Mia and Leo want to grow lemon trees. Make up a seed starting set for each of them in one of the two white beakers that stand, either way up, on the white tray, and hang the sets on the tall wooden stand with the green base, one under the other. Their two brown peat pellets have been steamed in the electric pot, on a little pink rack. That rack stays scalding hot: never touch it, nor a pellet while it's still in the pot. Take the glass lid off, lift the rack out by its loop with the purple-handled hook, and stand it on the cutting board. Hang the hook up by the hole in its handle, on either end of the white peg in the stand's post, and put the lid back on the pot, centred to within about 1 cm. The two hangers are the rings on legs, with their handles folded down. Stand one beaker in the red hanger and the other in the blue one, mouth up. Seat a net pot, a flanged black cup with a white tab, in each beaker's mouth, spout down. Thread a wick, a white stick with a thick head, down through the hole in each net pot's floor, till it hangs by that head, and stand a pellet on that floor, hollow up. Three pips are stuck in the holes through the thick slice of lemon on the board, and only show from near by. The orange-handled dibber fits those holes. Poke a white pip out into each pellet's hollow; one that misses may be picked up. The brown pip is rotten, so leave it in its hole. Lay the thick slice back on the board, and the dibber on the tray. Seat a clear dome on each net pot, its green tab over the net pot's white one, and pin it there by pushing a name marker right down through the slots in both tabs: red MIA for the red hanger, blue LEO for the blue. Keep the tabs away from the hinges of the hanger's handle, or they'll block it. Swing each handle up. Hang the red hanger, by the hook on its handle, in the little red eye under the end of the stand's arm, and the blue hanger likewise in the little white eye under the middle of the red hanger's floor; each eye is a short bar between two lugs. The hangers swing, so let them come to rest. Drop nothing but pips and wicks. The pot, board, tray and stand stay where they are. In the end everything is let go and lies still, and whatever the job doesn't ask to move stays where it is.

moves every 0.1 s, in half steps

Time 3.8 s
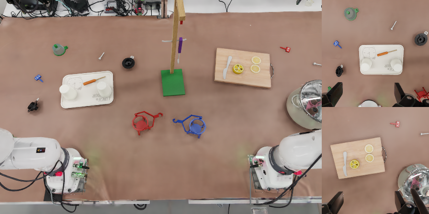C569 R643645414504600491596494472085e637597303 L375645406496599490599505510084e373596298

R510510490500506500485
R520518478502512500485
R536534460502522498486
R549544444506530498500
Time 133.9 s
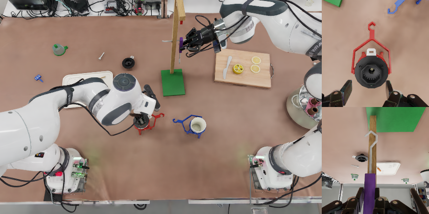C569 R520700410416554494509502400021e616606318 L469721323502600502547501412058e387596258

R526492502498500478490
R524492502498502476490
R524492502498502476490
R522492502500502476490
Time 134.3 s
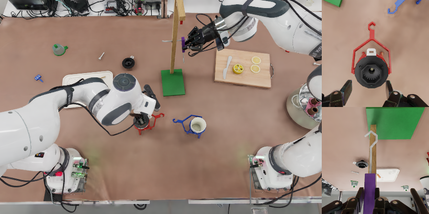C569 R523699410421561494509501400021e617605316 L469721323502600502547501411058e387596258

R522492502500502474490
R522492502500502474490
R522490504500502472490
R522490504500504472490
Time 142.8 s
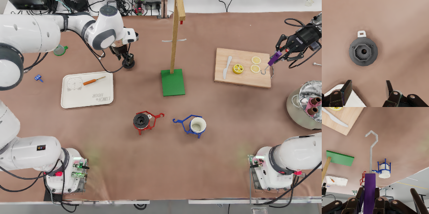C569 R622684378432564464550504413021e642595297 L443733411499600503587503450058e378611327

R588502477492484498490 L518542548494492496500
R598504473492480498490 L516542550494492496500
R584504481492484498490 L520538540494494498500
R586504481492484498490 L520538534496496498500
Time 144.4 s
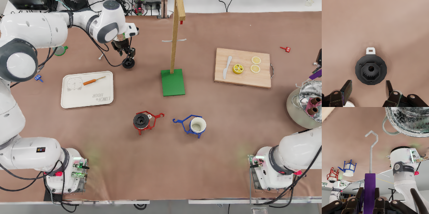C569 R666685360440558444570505429021e648601311 L444740422499600500590501456058e380621336

R594496475488484498490 L500500504
R604494469488482498490 L498496504
R588494477488486498490 L496494502
R590494475488486498490 L498494498
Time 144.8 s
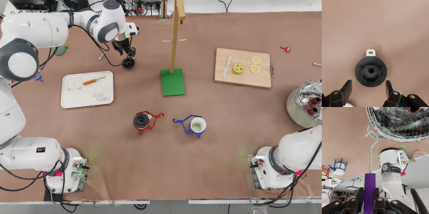C569 R678685356443556440575505434021e651603315 L444740423500600500590500456058e380622337

R594494473488484498490 L498496496
R602492469486482498490 L498496496
R586492477486486498490 L498496496
R588492477486486498490e530534540 L498496496
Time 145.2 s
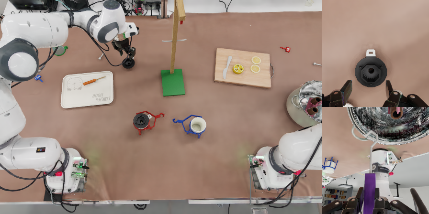C569 R689685351447555435579505439021e654606318 L444740423500600500590500456058e380622337

R592492475486484498490e532536540 L498496496
R594490473486484498490 L498496496
R576490481488488498490 L498496496
R568494485488490498490 L498496496
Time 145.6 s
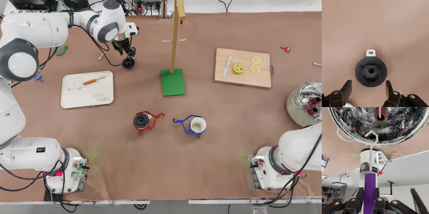C569 R700686347450553432582505443021e658609321 L444740423500600500590500456058e380622337

R560498489488490498490 L498498496
R554500489488488496490 L498500496
R550500490488490496490 L498500494
R540498494488492496490 L498502494
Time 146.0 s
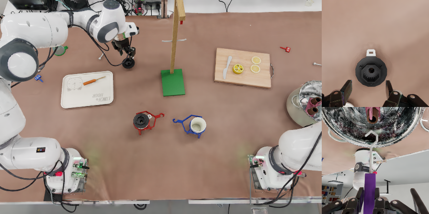C569 R705687345452552429584505446021e659611323 L444739423500600501590501456058e380621337

R532502498490494496490 L498500496
R526506500490494496490
R524510500490494496490
R524512500492496494490
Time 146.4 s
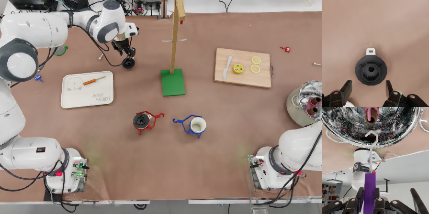C569 R706689344452551429584505447021e660612324 L444739423499600501590501456058e380621336

R524516500492496494490
R524514500492496494490
R522508500494496494490
R522504500494496494490
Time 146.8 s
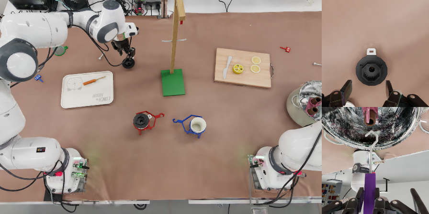C569 R706691344452550428584504447021e661613325 L444739423499600501590501456058e380621336

R520502500494496494490
R520500500494496494490
R520500500494496494490
R518500500494496494490
R514500502496498496490
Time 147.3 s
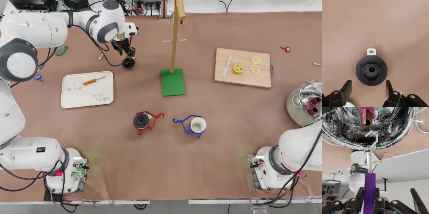C569 R708691344454550427585502448021e661613326 L444739423499600501590501456058e380621336

R508500504
R504498502
hold
R498496498
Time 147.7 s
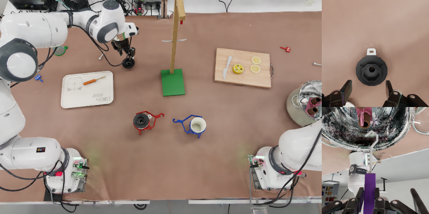C569 R709691345455550426586501448021e661614327 L444739423499600501590501456058e380621336

R498496498
R498496498
R496496498
R496496498
R496496498
R496496498
hold
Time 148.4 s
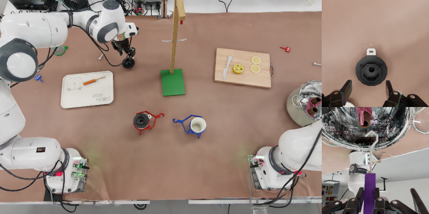C569 R709691344455550426585501448021e661614327 L444739423499600501590501456058e380621336

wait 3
R500512498
R502526498
R502538498
R502550496
R502560498
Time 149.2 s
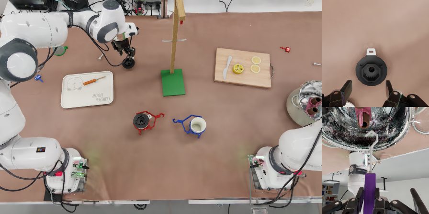C569 R710693344455549426585500448021e661615327 L444739423499600501590501456058e380621336

R500562498
R500562500
R498562502
R496562504
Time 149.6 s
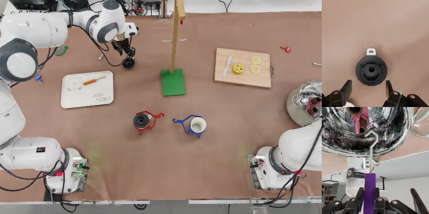C569 R710699343455548425586499449021e662617329 L444739423499600501590501456058e380621336

R494560506
R492548506
R492536506
R492528506
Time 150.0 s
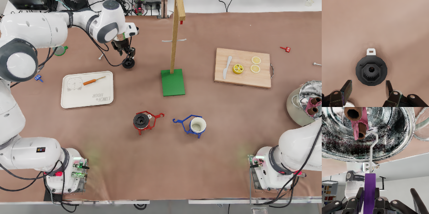C569 R711703343456548424586499449021e662618331 L444739423499600501590501456058e380621336

R492524506506502502490
R484522512506502502490
R478518514
R474510514
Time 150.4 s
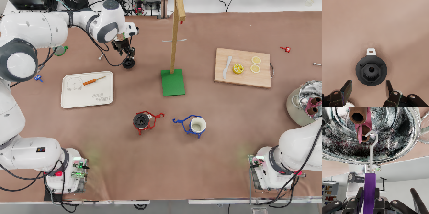C569 R709705345455549425586501449021e662618331 L444739423500600501590501456058e380621336

R472502516
R472494514
R472488514
R470480514
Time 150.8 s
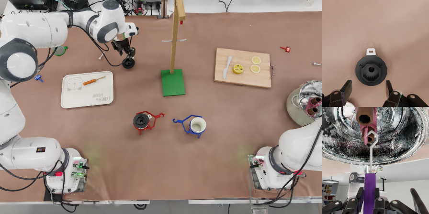C569 R707706346455549425586503449021e662618331 L444739423500600501590501456058e380621336

R468474514500504494490
R470474510498504496490
R474476506
R478472502
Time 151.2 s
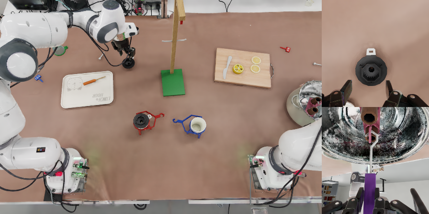C569 R705704348455550426586503450021e661617330 L444739423500600501590501456058e380621336

R482468500
R484460500
R486456502
R488450502498504494490
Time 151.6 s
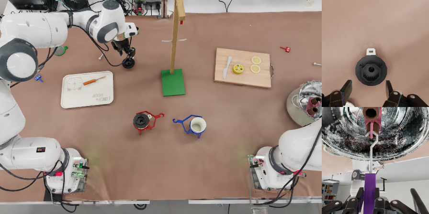C569 R704701348454549426586503449021e660616329 L444739423500600501590501456058e380621336

R490448502498502494490
R492436500498502494490
R492426498496502496490
R494414498496502494490
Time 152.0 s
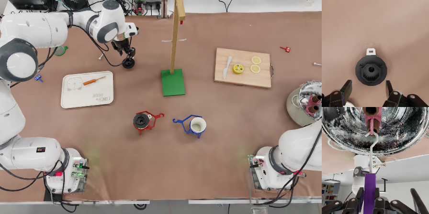C569 R704695348453550427586504448021e660614327 L444739423500600501590501456058e380621336

R496408496494500494490
R498404496494500494490
R500404494494500494490
R500406494494498494490
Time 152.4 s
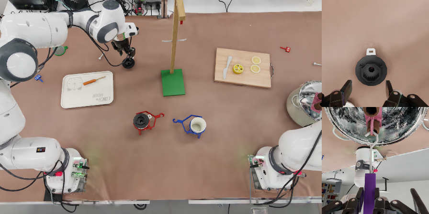C569 R703685348453550427585504448021e659612325 L444739423500600501590501456058e380621336

R502406494494498494490
R502414492494498494490
R502420492494498494490
R502440492496498496490
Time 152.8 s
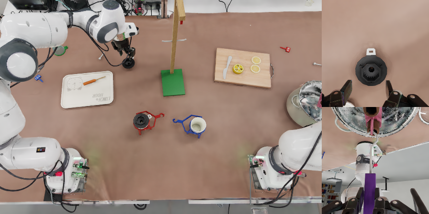C569 R703673349453550428585503447021e659611324 L444739423500600501590501456058e380621336

R502458492496498496490
R502472492494496496490
R500478492494496498490
R500480490494496498490
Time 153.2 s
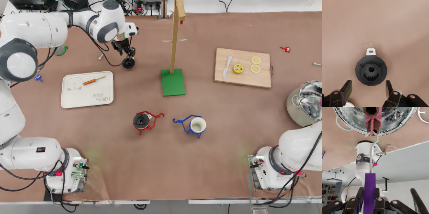C569 R704671349453551428585503447021e659611323 L444739423500600501590501456058e380621336

R500480492494496498490
R500484494
R498488498
R500492498
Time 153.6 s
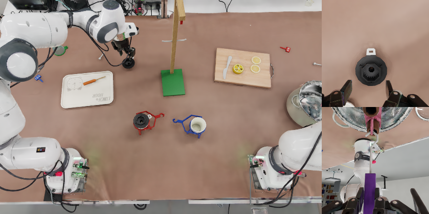C569 R703670348455549426586501448021e659611323 L444739423500600501590501456058e380621336

R500496498
hold
hold
hold
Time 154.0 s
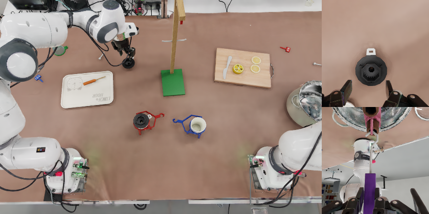C569 R704669348455549426586501449020e658611323 L444739423500600501590501456058e380621336

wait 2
R488498506500504500490
R480494514500508500490
R464490526500516500490
R450488540502522498490
R433488555502530498490
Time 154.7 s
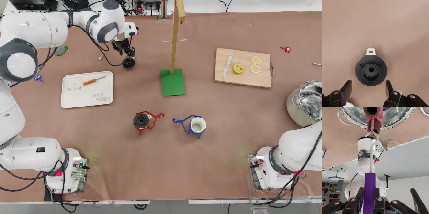C569 R699667350451549428583501445020e658611323 L444739423500600501590501456058e380621336

R425488563502534498490
R419490567500536498490
R417492569500536496490
R440496551498528498490
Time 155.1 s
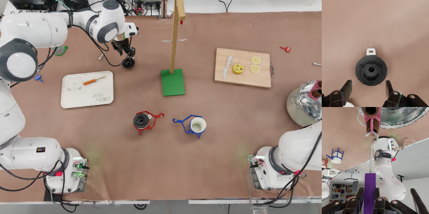C569 R689666358441550436574502433020e657610324 L444739423500600501590501456058e380621336

R438498551498528498490
R431502555498532498490
R444502543498528500490
R438508547498530500490
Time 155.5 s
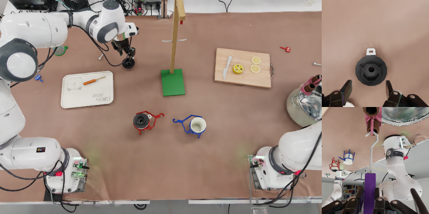C569 R681665365435549442567501426020e656610324 L444739423500600501590501456058e380621336

R427512553500534500490
R440514543500530498490
R436516547500530498490
R427518553500534498490
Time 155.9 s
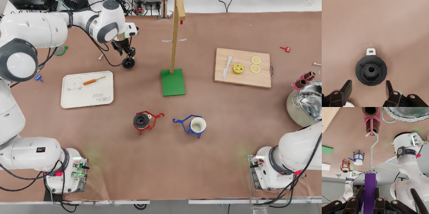C569 R674667370431549448561501420020e655609323 L444739423500600501590501456058e380621336

R415524563500540500490
R411528565500542500490
R432522547500534500490
R434524545500534500490
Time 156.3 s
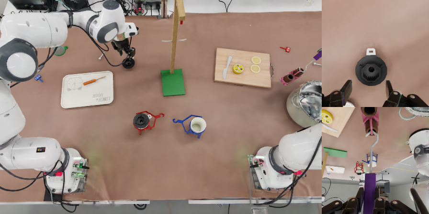C569 R664671378424550458548501413020e652606320 L444739423500600501590501456058e380621336

R430526551500538502490
R444518543498534502490
R438524545498536502490
R433532553498538502490
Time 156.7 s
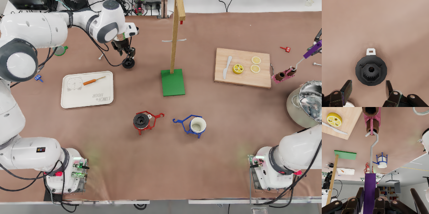C569 R656675384420550467538501408020e649604317 L444739423500600501590501456058e380621336

R446524545498534502490
R442532545498534502490
R440538549498538502490
R452528542498534502490
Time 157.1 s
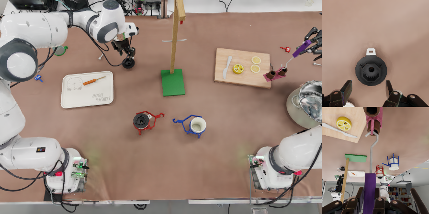C569 R650680389418551475529502404020e648603315 L444739423500600501590501456058e380621336

R452536540498536502490
R450542544498538504490
R452548544498540504490
R456550538496538504490
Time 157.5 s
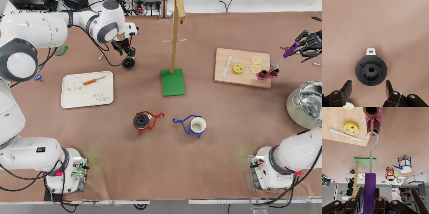C569 R644689393415551487517502401020e646602313 L444739423500600501590501456058e380621336

R464542532496534504490
R472534528496530504490
R480528524496524502490
R486524524496522502490
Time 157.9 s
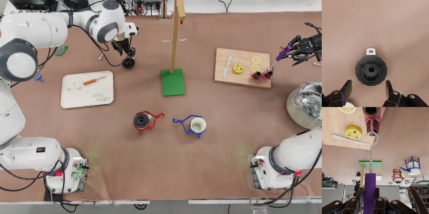C569 R641696395414551492510502401020e645601313 L444739423500600501590501456058e380621336

R490524524498518502490
R492526524498516502490
R494518522498516502490
R496514524498514504490
